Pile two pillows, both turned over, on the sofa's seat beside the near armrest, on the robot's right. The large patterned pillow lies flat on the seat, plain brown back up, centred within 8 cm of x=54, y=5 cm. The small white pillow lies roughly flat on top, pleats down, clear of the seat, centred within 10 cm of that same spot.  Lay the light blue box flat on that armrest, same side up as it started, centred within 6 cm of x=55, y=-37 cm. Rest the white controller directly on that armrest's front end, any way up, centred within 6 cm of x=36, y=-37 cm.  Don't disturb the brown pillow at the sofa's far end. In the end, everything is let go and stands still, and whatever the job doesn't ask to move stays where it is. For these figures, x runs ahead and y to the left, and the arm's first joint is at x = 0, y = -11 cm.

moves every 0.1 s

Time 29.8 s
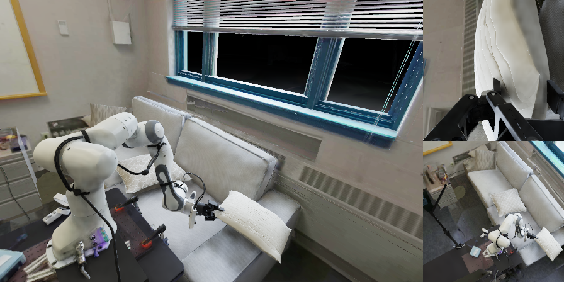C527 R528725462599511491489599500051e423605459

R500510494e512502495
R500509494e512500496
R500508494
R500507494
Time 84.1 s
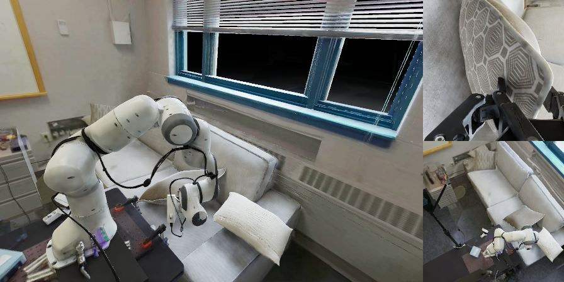C527 R462708476462540583498410543040e471565406

R504511478503498503490
R503509480503499502490
R501508482502499502490
R500506483502499502490
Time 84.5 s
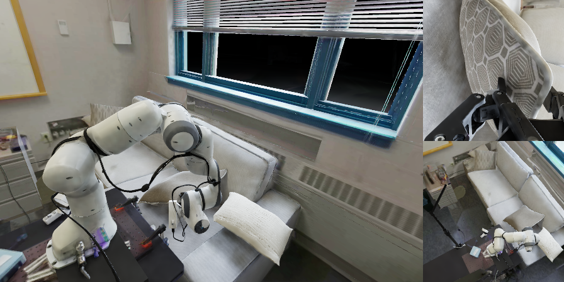C527 R464711472461537584498408540040e473569404

R500505483502498502490
R500505483501498502490
R500505483501498502490
R499504485
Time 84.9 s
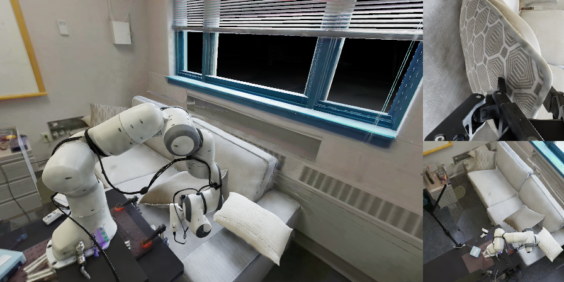C527 R465713470460535585497407538040e474572403

R497502486
R496501488
R495500489
R495499489
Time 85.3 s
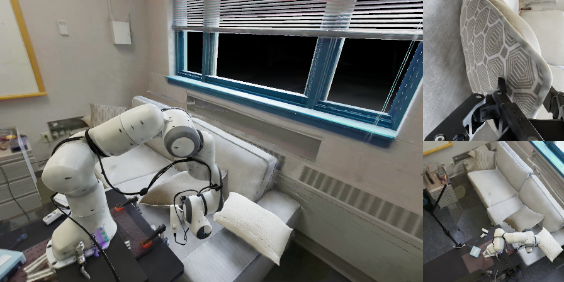C527 R466713470460535585497407537040e475573402

R495499489
R496499491
R496499493
R496498497
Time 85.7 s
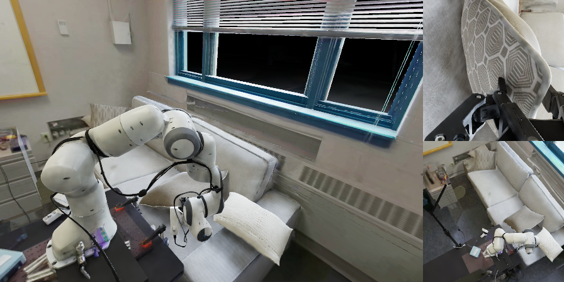C527 R465714467459535584497407537039e475573400

R496498500
R497497502
R498497503
R498497503
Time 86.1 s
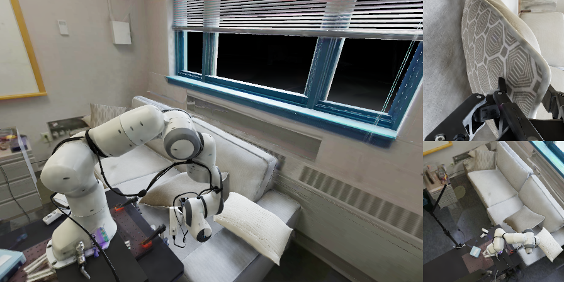C527 R465714466459535584499407538039e475573400

R499498503
R499498503
R499498502
R500498501
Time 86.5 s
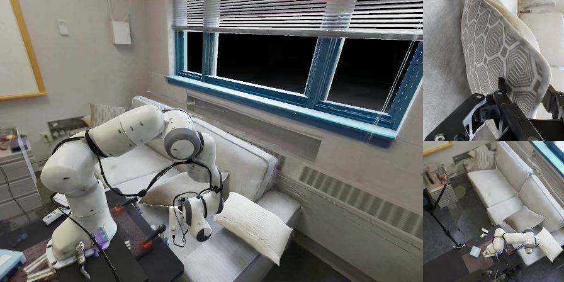C527 R464713467459534584499407537039e475573400

hold
hold
hold
hold
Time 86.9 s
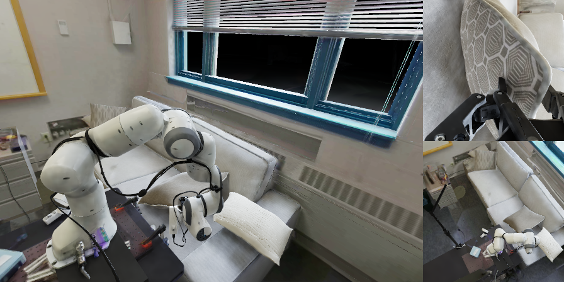C527 R464713467458534584499407537039e475573400

hold
R501501499
R501501499
R509511490501498500490
R516520481501495500490
R522528475502493500490
R526534470503493501490
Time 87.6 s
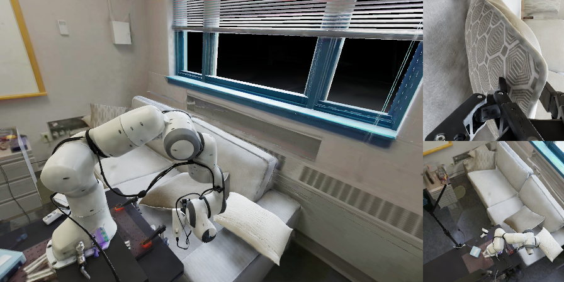C527 R468715463455536582495408538038e476575399

R527539468504493502490
R524540469504493503490
R523538469504492503490
R520534470504492503490
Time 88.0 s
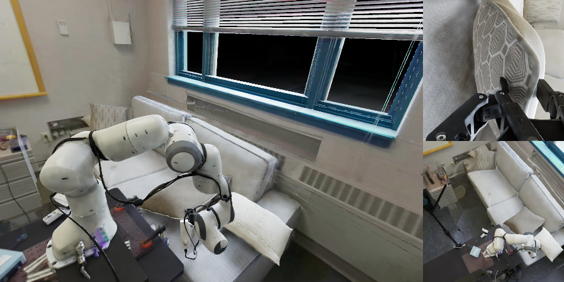C527 R475722455449534579493407536035e478584396

R518530473503493503490
R514525478503494503490
R510520480502495502490
R508516482502495502490
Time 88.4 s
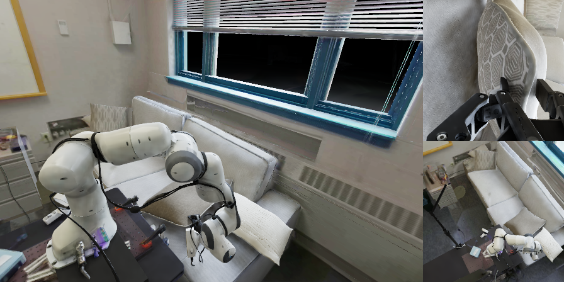C527 R479727449445533577492406534034e479591394

R506513483502496502490
R505511484502496502490
R504510484502497502490
R503510484502497503490
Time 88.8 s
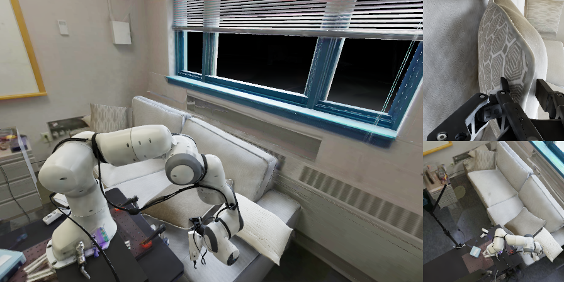C527 R481727446443533576491406533034e479593393

R503510484502497503490
R502510485502497503490
R500510488502498502490
R499509491502498502490
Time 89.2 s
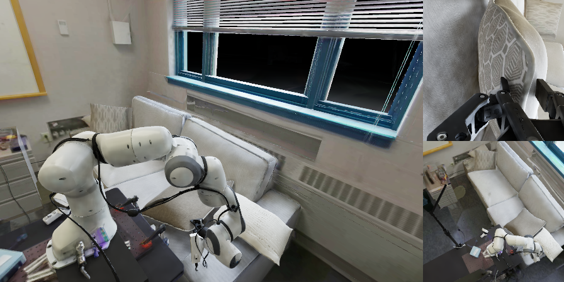C527 R483728443442532575491406533034e479595392

R498509493502498502490
R498508494502498502490
R497508494502498502490
R497508494502498502490
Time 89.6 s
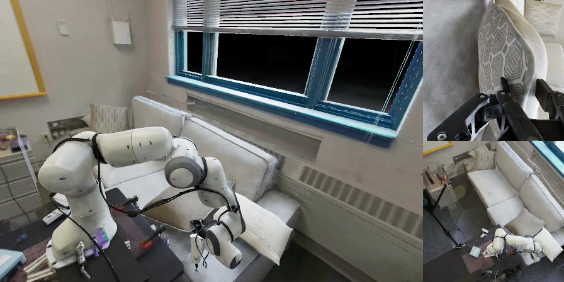C527 R483728443442532575491406533033e479596392

R498507495502499502490
R499506497
R500503499
hold
